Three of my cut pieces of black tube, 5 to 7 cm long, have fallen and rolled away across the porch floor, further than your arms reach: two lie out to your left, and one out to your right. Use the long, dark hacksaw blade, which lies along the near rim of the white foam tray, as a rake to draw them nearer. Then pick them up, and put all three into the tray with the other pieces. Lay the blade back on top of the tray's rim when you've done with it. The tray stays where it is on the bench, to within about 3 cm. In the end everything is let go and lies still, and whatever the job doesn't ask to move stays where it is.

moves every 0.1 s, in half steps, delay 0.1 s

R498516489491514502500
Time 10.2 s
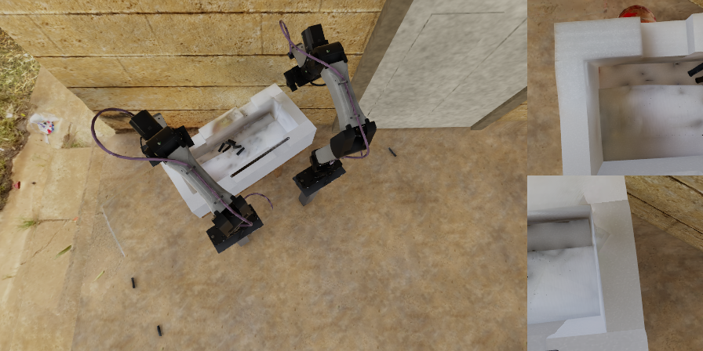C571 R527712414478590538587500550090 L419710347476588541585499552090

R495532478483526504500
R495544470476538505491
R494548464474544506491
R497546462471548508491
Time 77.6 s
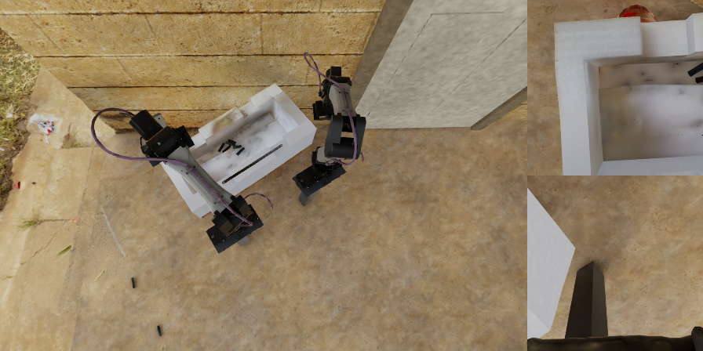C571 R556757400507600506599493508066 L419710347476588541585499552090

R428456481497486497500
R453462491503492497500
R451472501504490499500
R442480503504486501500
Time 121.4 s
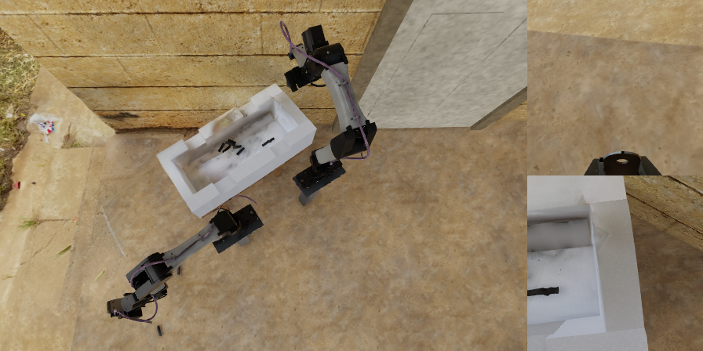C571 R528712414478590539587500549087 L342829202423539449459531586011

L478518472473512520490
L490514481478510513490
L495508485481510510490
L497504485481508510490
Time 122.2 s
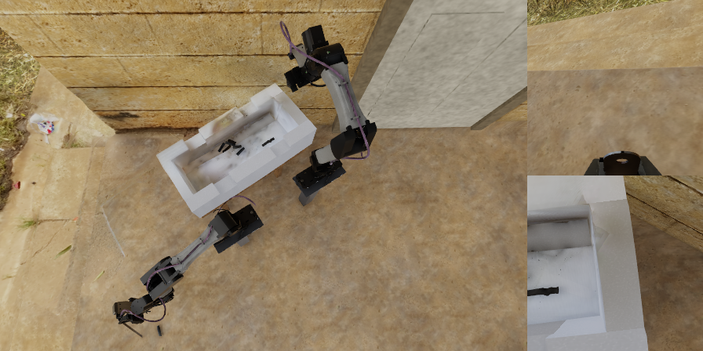C571 R528712414478590539587500549087 L340838198418527450462539584011

L518480502
L517476498497500497490
L516476494
L511474488
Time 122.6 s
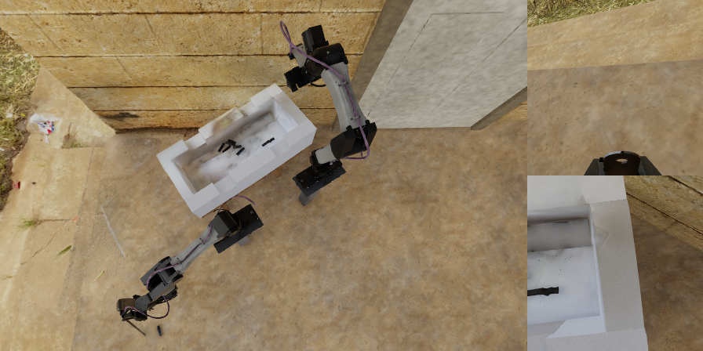C571 R528712414478590539587500549087 L343838201417528451464540584011

L506474485
L501476486
L499476485
L499476485
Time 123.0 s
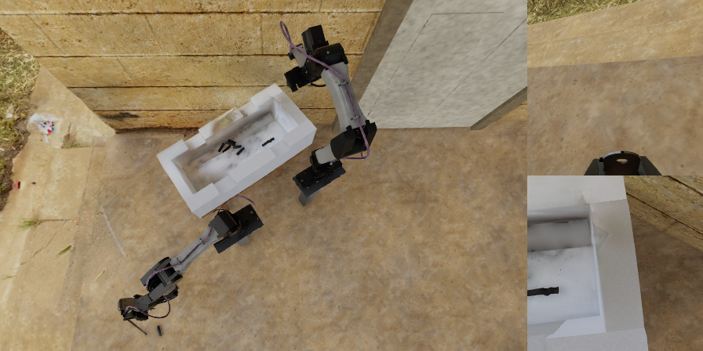C571 R528712414478590539587500549087 L344838201417528451464540584011

L497476485
L495478488
L493480494
L494486499
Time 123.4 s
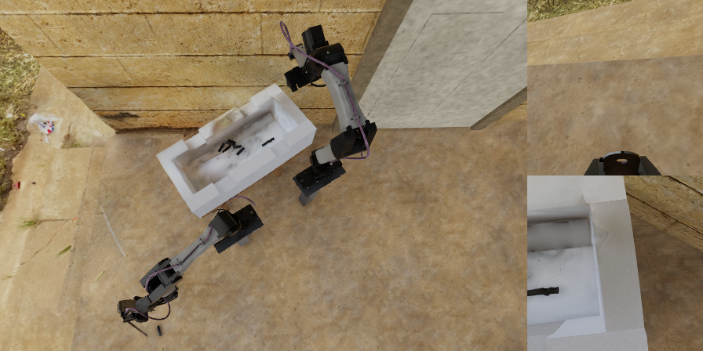C571 R528712414478590539587500549087 L344836199418528450463540584011

L496494501
hold
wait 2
L511506507501500496490
L522514509503500495490
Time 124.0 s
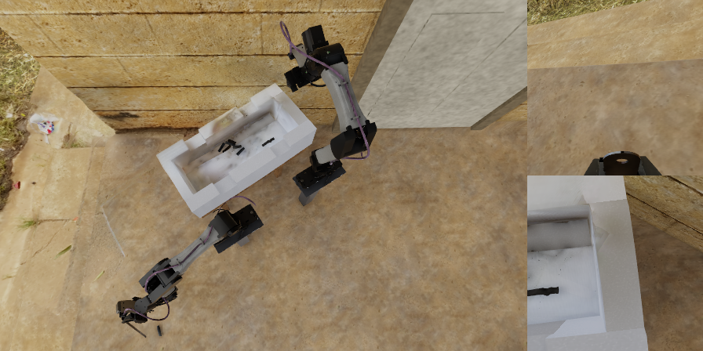C571 R528712414478590539587500549087 L344836199418528451464541584011

L534518514504500493490
L536514511502500492490
L543506510502500492490
L549506510504500491490
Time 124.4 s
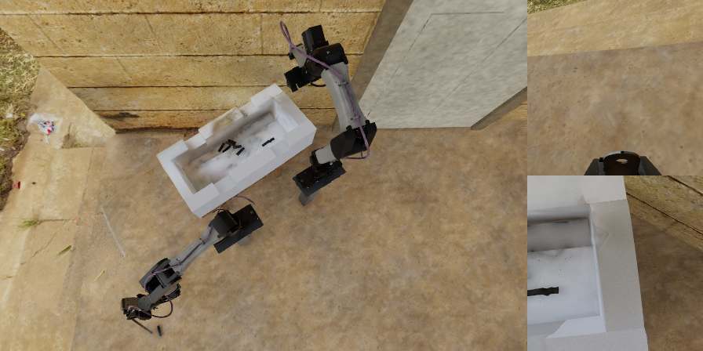C571 R528712414478590539587500549087 L349838202419533451466541585011

L558506514505500489490
L563506519505500487490
L571508523506500485490
L573512523506500485490
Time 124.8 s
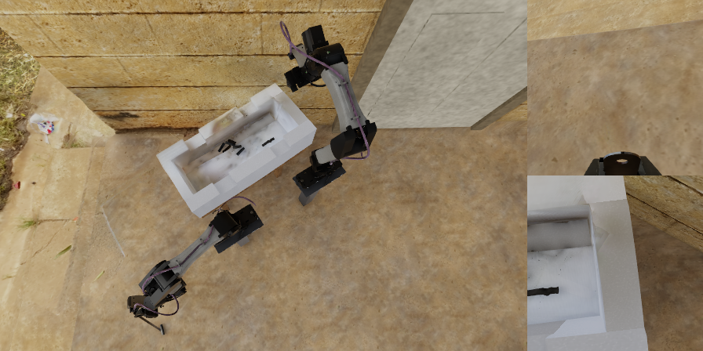C571 R528712414478590539587500549087 L358837205421539452469542585011

L576518524508500485490
L578524525508498483490
L584530528510498482490
L584532528510498482490
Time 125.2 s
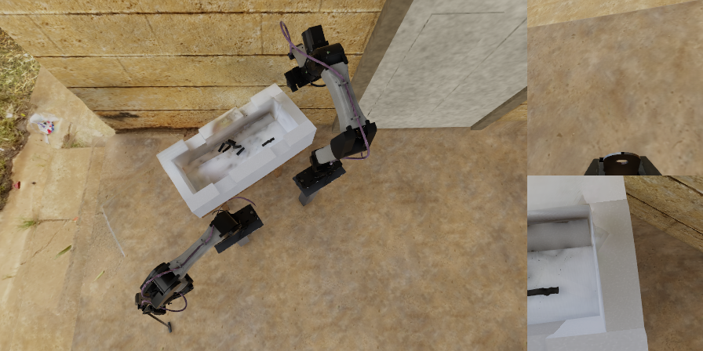C571 R528712414478590539587500549087 L369838209424546453471541586011

L574516526505500487490
L572512525505500487490
L572514527505502487490
L571514529507502489490
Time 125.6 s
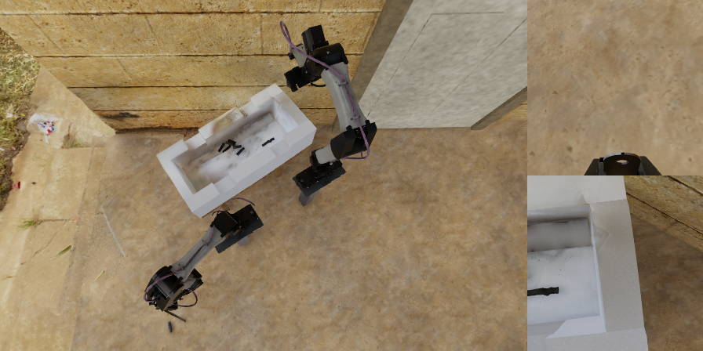C571 R528712414478590539587500549087 L381839213428552454474541587011

L569514529507502489490
L571514531507502489490
L570514533507502489490
L568514533507502489490
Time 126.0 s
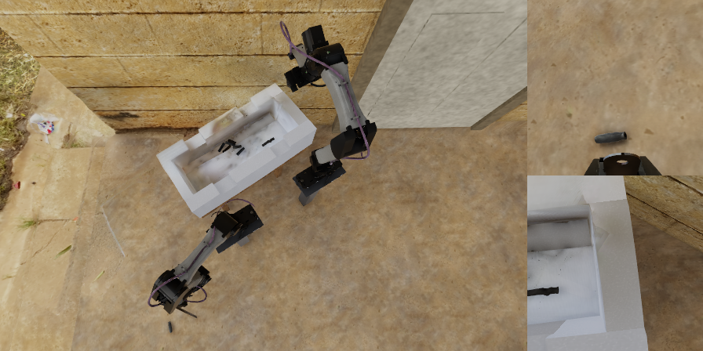C571 R528712414478590539587500549087 L391839216431556454475541588011

L559502530506502491490
L549488526506502493490
L527458517507500496490
L504430507509498498490
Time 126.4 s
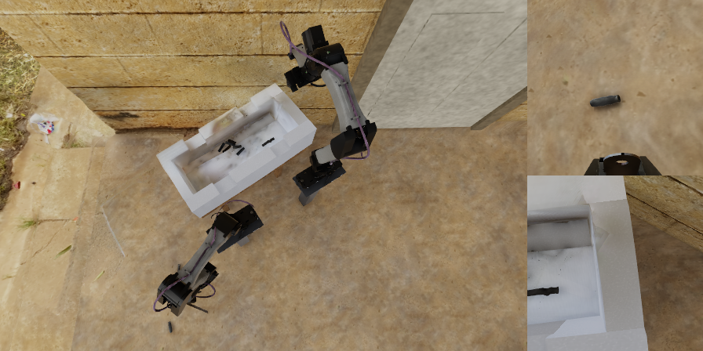C571 R528712414478590539587500549087 L401837220435561455476540589011

L486424497517486496490
L484434496529474492490
L491462504540464487490
L505484514549458483490
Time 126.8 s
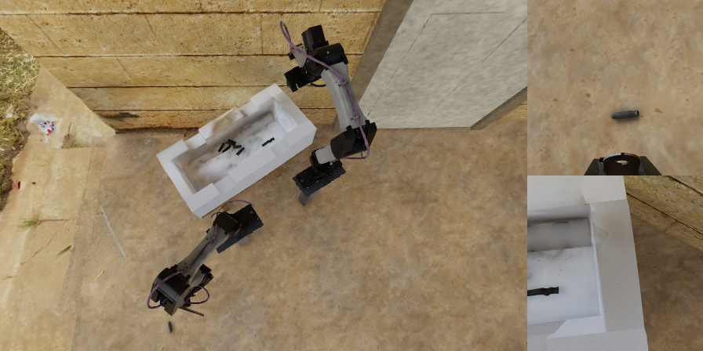C571 R528712414478590539587500549087 L395819216437561452470537588011

L517498516557454479490
L521498515557452477490
L519494515557452477490
L515490514555452478490
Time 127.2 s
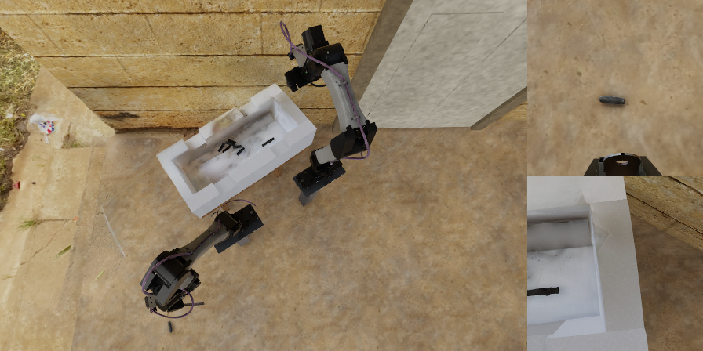C571 R528712414478590539587500549087 L393811214449573455454521586011

L519490517555452476490
L520492519555452476490
L522488522556452474490
L521484524556452474490
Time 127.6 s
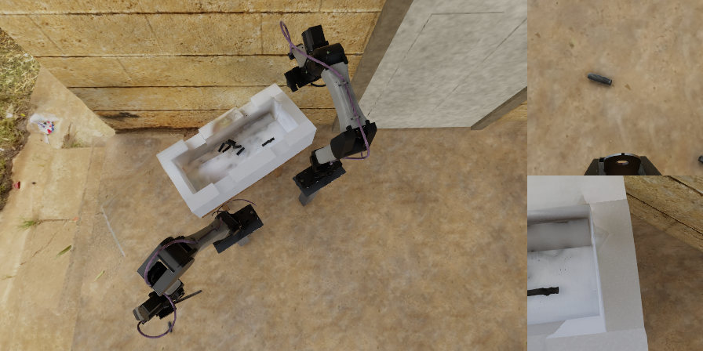C571 R528712414478590539587500549087 L390804212461583461438507578011

L525498526544464478490
L529512532531476481490
L535526535523486483490
L528526527516490485490
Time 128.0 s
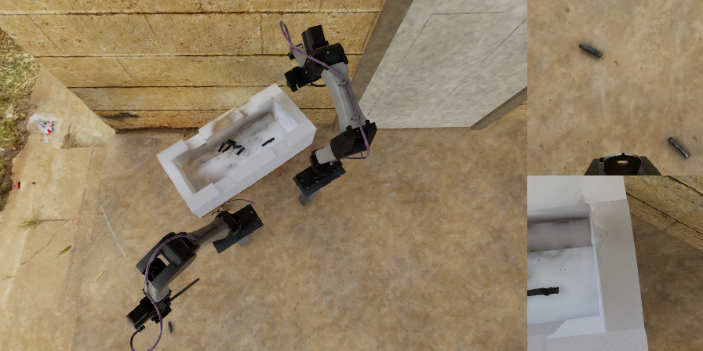C571 R528712414478590539587500549087 L391801213470590470429500570011

L518518519511494490490
L515514514508494492490
L510512511506496493490
L505510505503498495490
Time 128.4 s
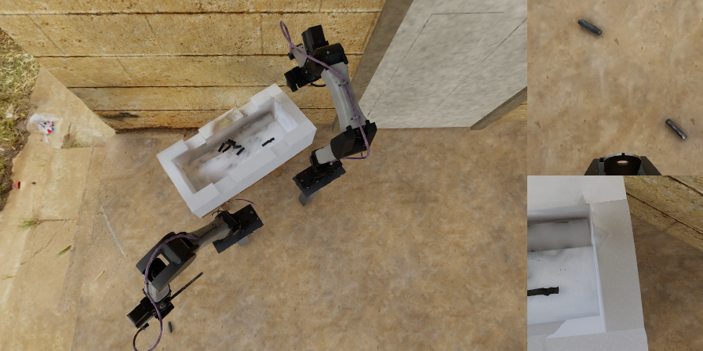C571 R528712414478590539587500549087 L393802215474592472427500568011

L501506502
L499504498
L499504498
L499504498
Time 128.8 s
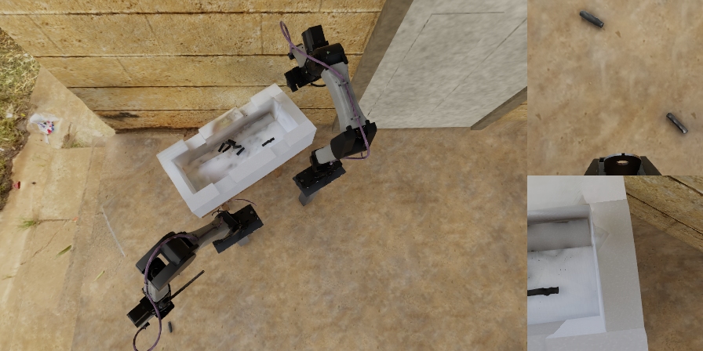C571 R528712414478590539587500549087 L393802215475593472427500568011

L500506500
L502508500
L502506500
L502504500
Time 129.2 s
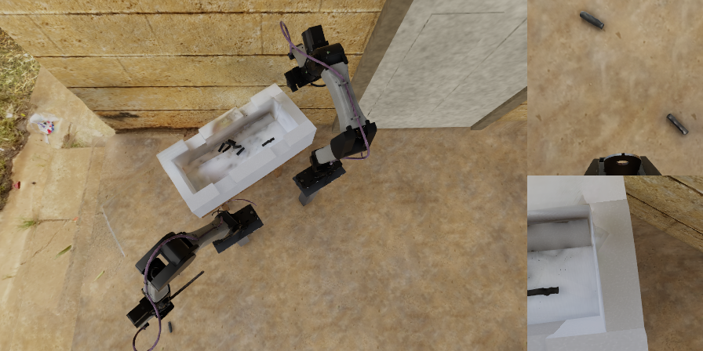C571 R528712414478590539587500549087 L393803215475593473427500568011

hold
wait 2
L469502493487508509490
L439502488477516517490
L441502488478516515490
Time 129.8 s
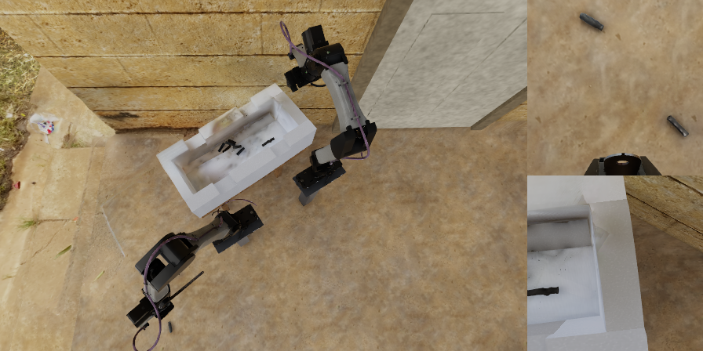C571 R528712414478590539587500549087 L390803214472591470428501569011

L431502488473522518490
L424502482466524521490
L415508478461526526490
L410512481457528527490
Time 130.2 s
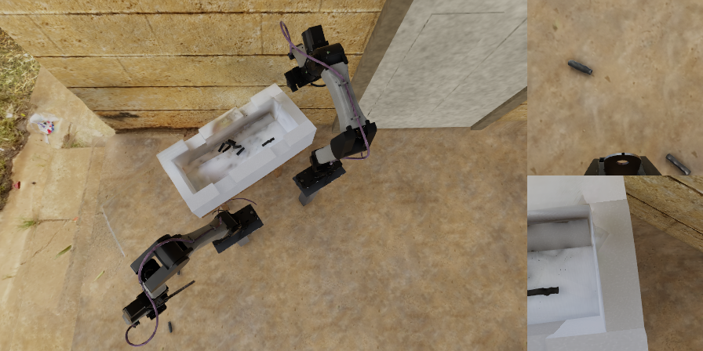C571 R528712414478590539587500549087 L380806213461584463436504577011

L411512477454530530490
L412508471451530534490
L411506466450530535490
L407502466449532539490
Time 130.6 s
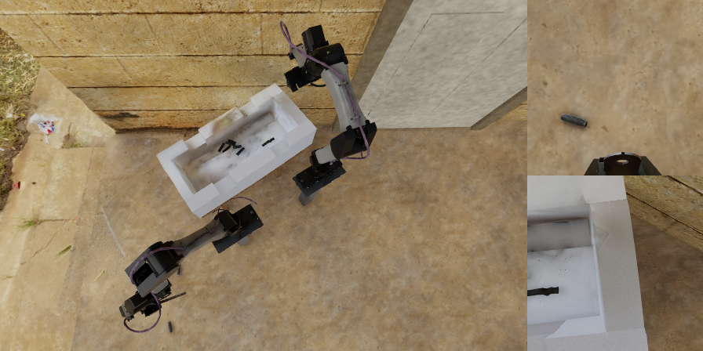C571 R528712414478590539587500549087 L371816212448573455446513583011

L409506468449534541490
L414512471449536541490
L422520473449536539490
L428522475450536537490
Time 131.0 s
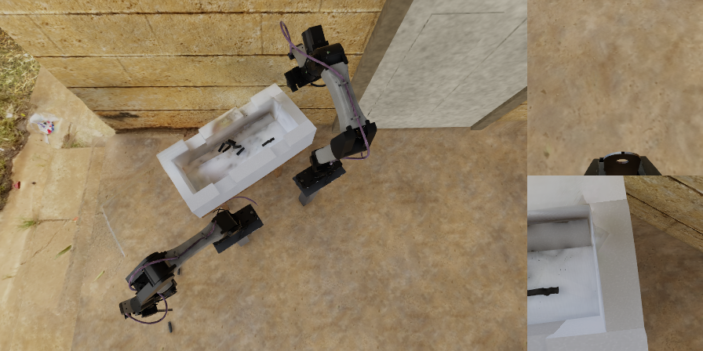C571 R528712414478590539587500549087 L360826207432555451456523587011

L445498483460528531490
L455496483464526529490
L462494479467524527490
L463504475467522527490
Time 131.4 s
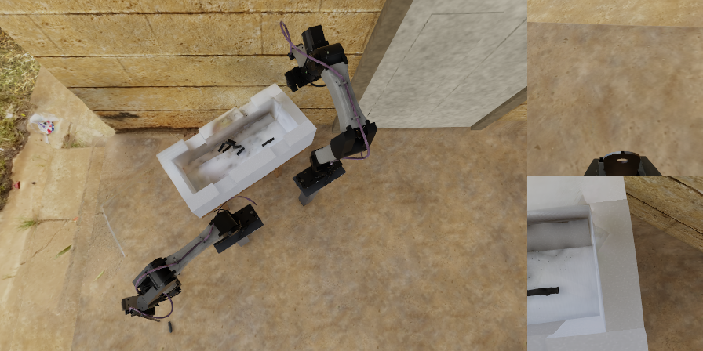C571 R528712414478590539587500549087 L352832204421538453463532587011

L479510487475520519490
L498510500481518510490
L505500503484516506490
L506488501486514507490
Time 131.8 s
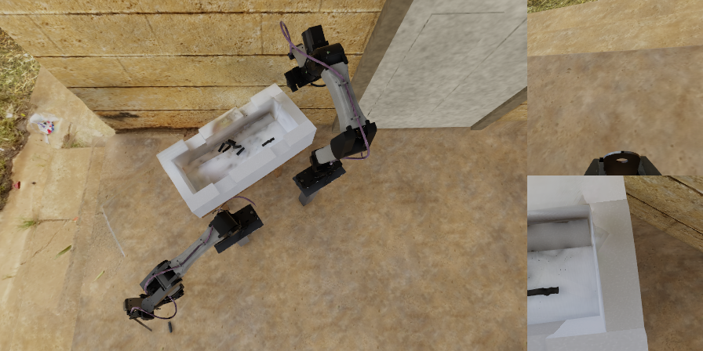C571 R528712414478590539587500549087 L351837203416531455467537587011

L510484502488510505490
L511482505493508504490
L514484510493506502490
L518484510496506501490
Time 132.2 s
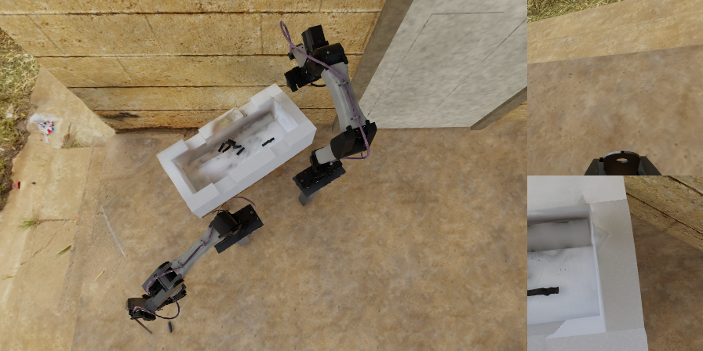C571 R528712414478590539587500549087 L353838203415530456469539587011

L517478506496506501490
L514478501
L509476496
L502476492
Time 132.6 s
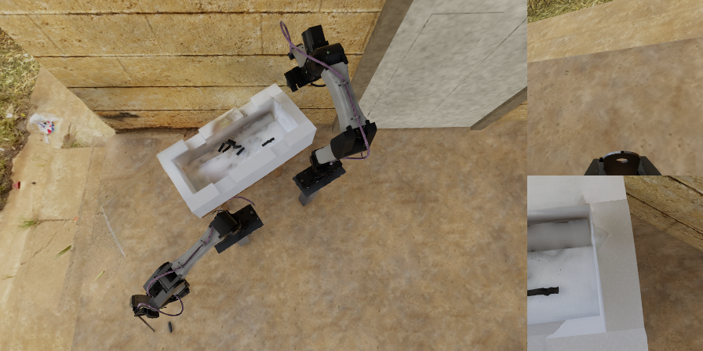C571 R528712414478590539587500549087 L356838205415530457471541587011

L500476492
L498476491
L498476491
L498476491
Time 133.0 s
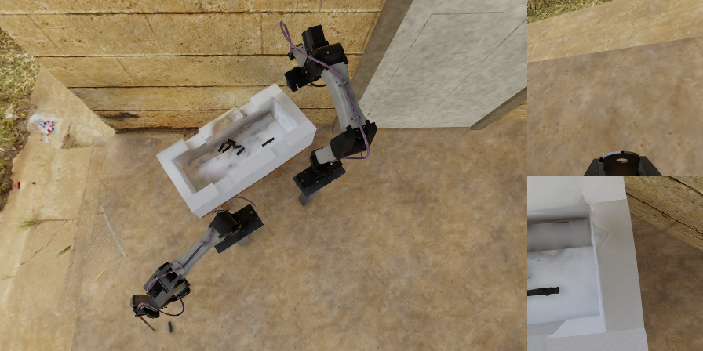C571 R528712414478590539587500549087 L356838205415531458472541587011

L496476491
L494478492
L490480498
L492486500
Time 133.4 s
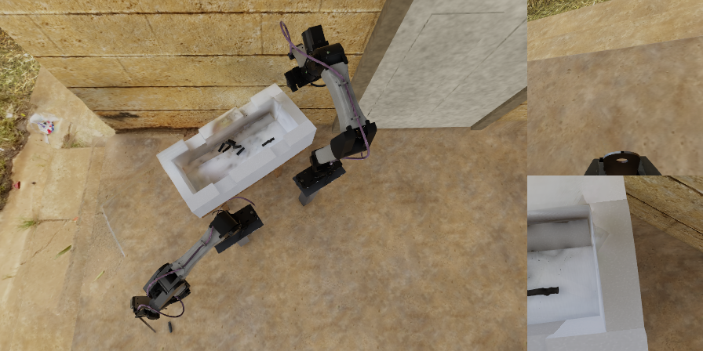C571 R528712414478590539587500549087 L356836204415530458471541587011

L495494503
hold
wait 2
L511504505501500496490
L525510508502500492490
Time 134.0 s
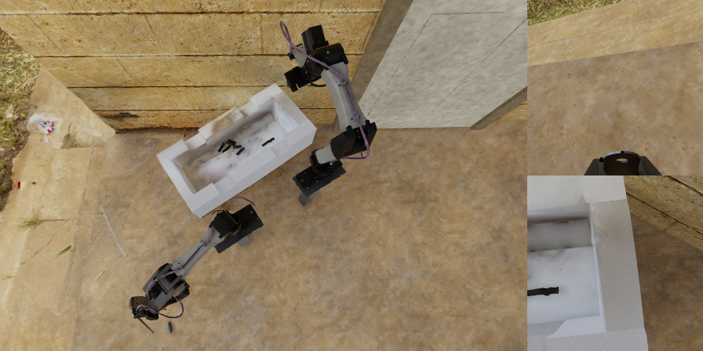C571 R528712414478590539587500549087 L356836204414531458472540587011

L535514510502500490490
L538512505500500492490
L541508502498498491490
L545508502500498490490
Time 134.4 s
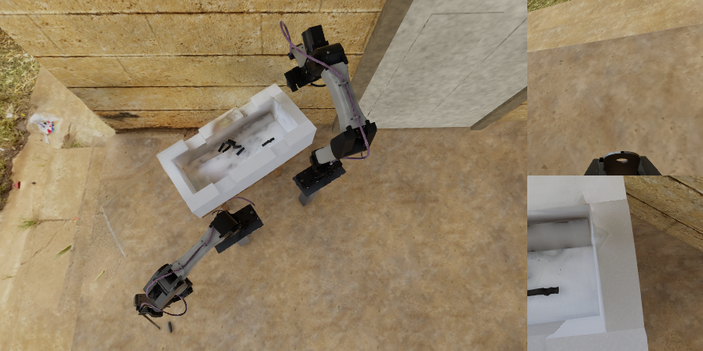C571 R528712414478590539587500549087 L362838207416535459474540588011

L552508506501498488490
L558508508503498488490
L565510511503498486490
L569510514503500486490
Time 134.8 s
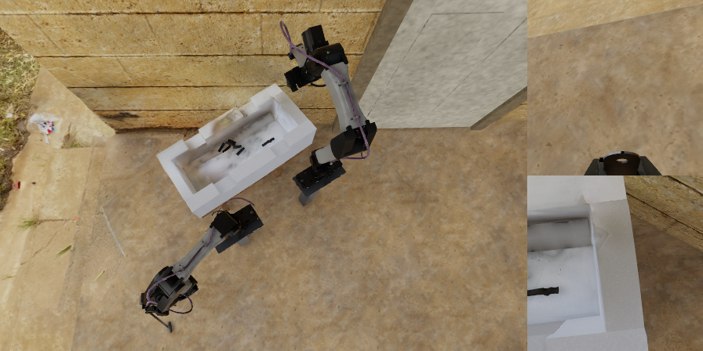C571 R528712414478590539587500549087 L370838209418540459476541588011

L572512517504500484490
L574512518504500484490
L574512518503500486490
L572514517503500486490
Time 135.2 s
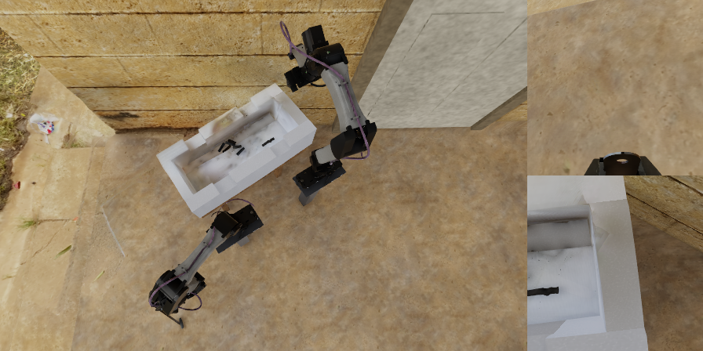C571 R528712414478590539587500549087 L381838212421546460479540589011

L572514519503500486490
L571514521503500486490
L573516522503500486490
L577518522503500486490
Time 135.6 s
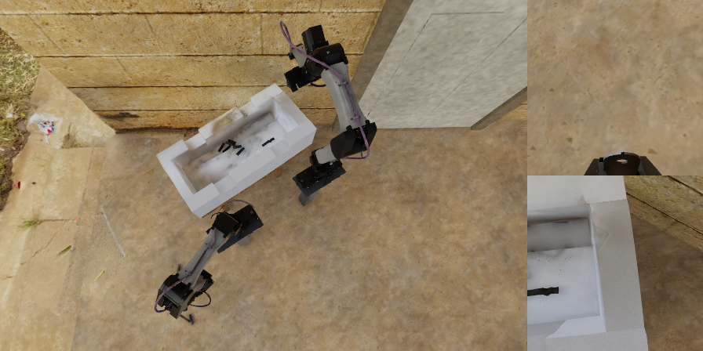C571 R528712414478590539587500549087 L391837214423550460481541589011

L578520525505500489490
L578520525505500489490
L574516526504500491490
L572516527504502491490
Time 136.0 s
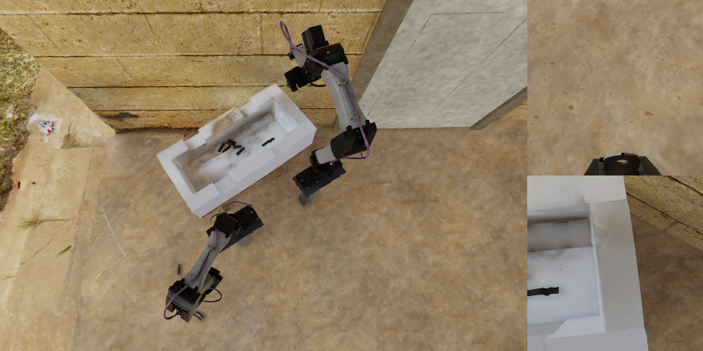C571 R528712414478590539587500549087 L402837216425553460481541589011

L565508528504502491490
L557498528504502493490
L528466521505504497490
L503440513504502499490
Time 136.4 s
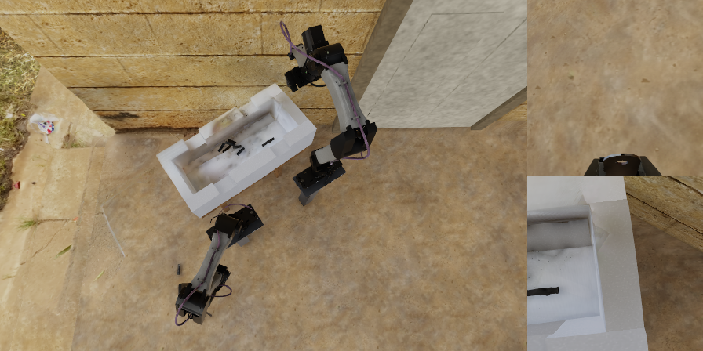C571 R528712414478590539587500549087 L413836219429557459481540590011

L482430500513490497490
L474438496525478491490
L476462498538466486490
L485482503545456482490
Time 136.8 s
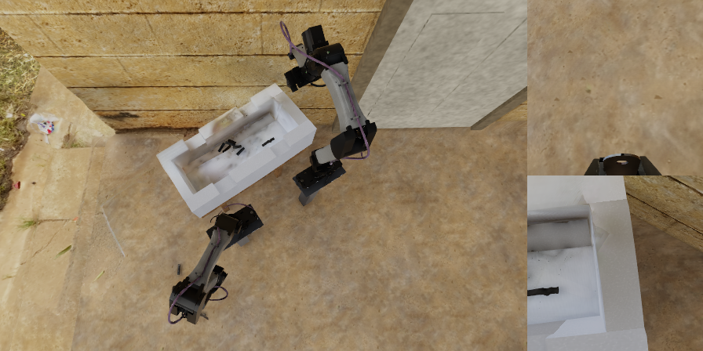C571 R528712414478590539587500549087 L406820216430557458478539589011

L498496501550450479490
L505502505553446478490
L507504506555446476490
L507500504553446476490
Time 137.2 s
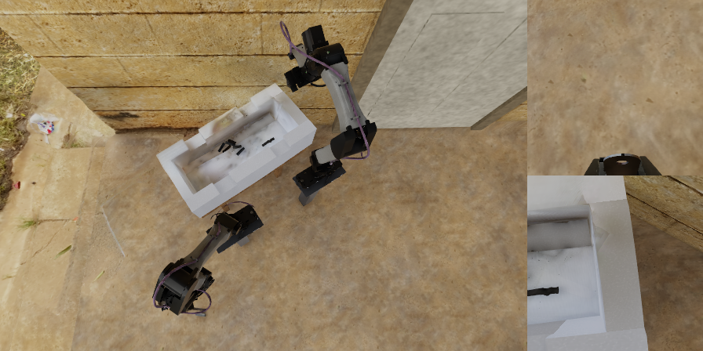C571 R528712414478590539587500549087 L401813215441568456462524589011

L504498501551446475490
L505498503551446475490
L508498508552446473490
L510498511552446471490
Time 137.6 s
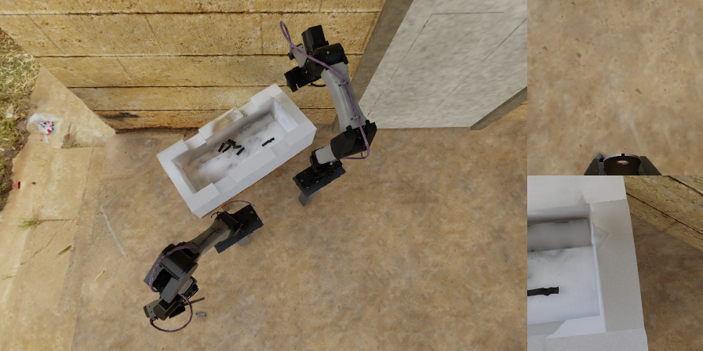C571 R528712414478590539587500549087 L396806211454578459444511582011

L511494513552448471490
L511488513550448471490
L522500520539462474490
L531512524528474478490
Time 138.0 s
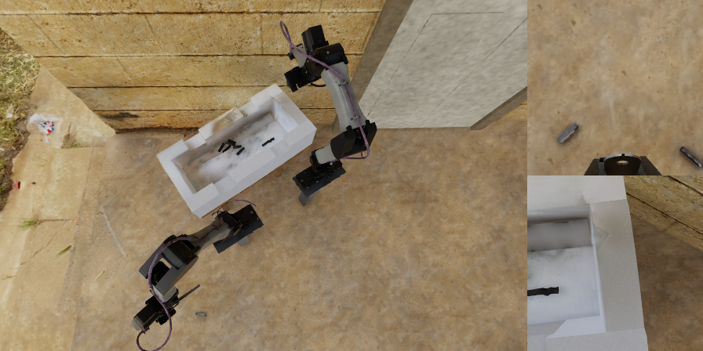C571 R528712414478590539587500549087 L392800209466588466429500570011

L537522527521484482490
L530520520514490485490
L520514511507492487490
L514510503504494491490
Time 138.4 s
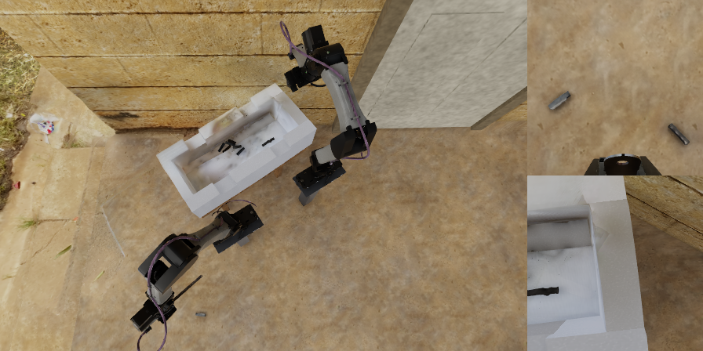C571 R528712414478590539587500549087 L396802213473592472425498566011

L506504499501498494490
hold
L498504500
L498506501
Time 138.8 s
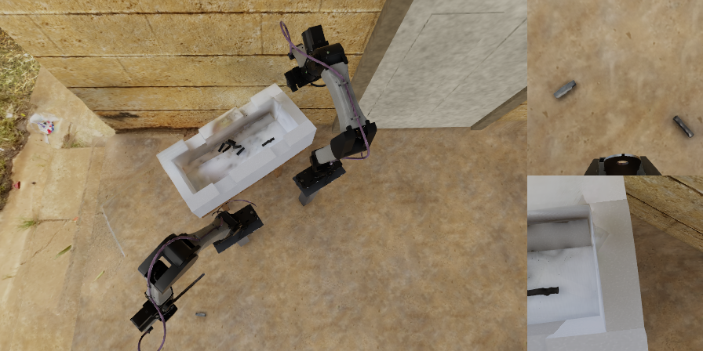C571 R528712414478590539587500549087 L397802212476593472424500565011

L498504501
L500506502
L500506500
L500506500
L500506500
L500504500
hold
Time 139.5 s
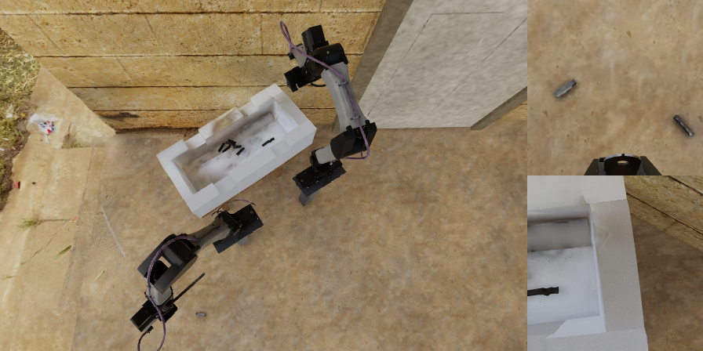C571 R528712414478590539587500549087 L397803213476593472424500565011

hold
hold
L513502472494492509490
L529506447489486514490
L541508432485482519490
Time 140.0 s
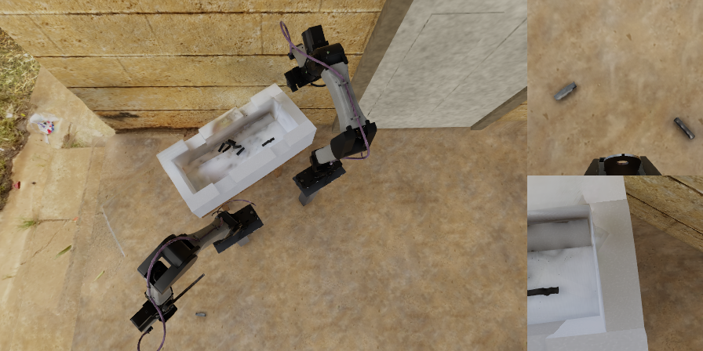C571 R528712414478590539587500549087 L397803209474591469423500564011

L553514426485478521490
L550514430484480523490
L538512435484484523490
L538510435481482526490
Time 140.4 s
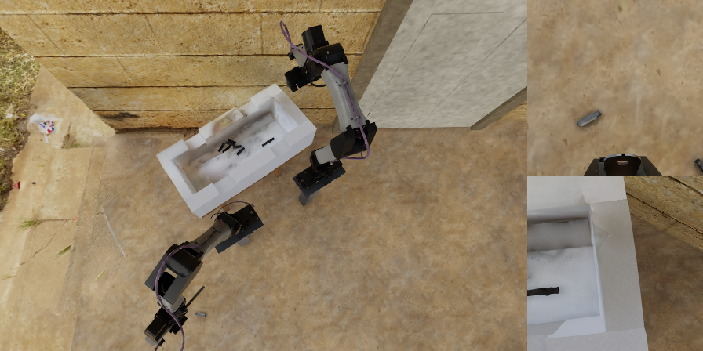C571 R528712414478590539587500549087 L406806197472586458415498553011

L539512431481482528490
L540512437481482526490
L540516436481480528490
L538514435478478530490
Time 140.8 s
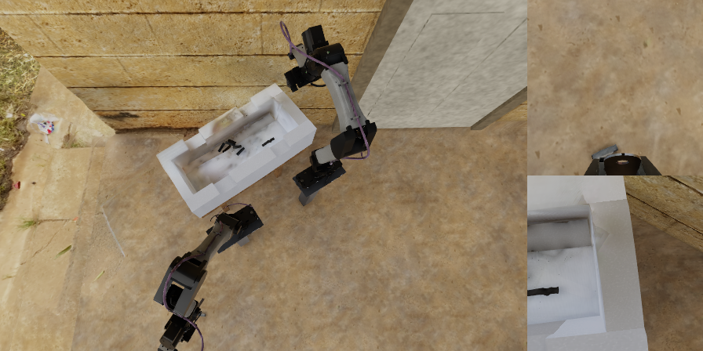C571 R528712414478590539587500549087 L414809187468579448411493544011

L533512440478480530490
L536512437476478531490
L536508426474478533490
L529502429474480531490
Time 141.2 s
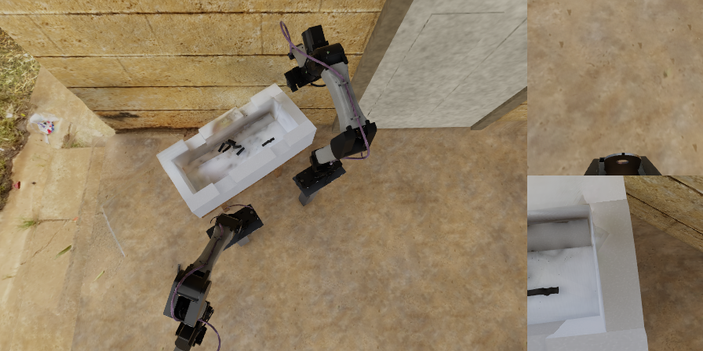C571 R528712414478590539587500549087 L421816179467572438407487534011

L531506429472478530490
L533512432472478532490
L528512441474480531490
L534520444474480531490
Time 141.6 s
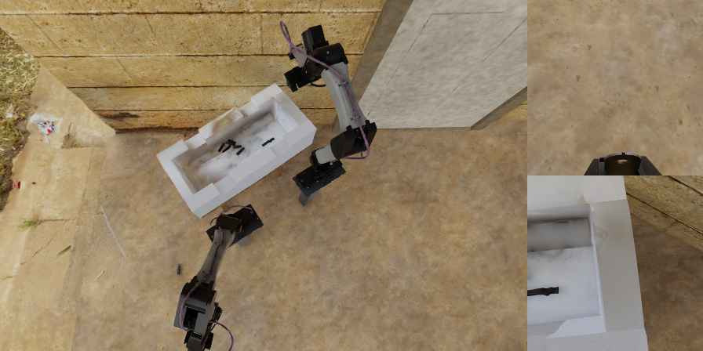C571 R528712414478590539587500549087 L427823170468561428405479524011

L534520442472478532490
L528514445472480530490
L531520450475478529490
L530518454477480529490
